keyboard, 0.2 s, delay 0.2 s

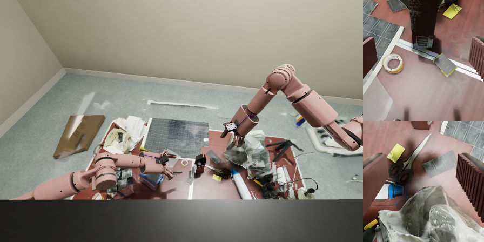R 194 611 349, -26 96 -8, -26 1 97, 56. L -23 705 283, 72 67 21, 28 0 -96, 72. Base. Camera 868, -1 79 61, 100 1 0

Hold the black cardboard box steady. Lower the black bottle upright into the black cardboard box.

esc
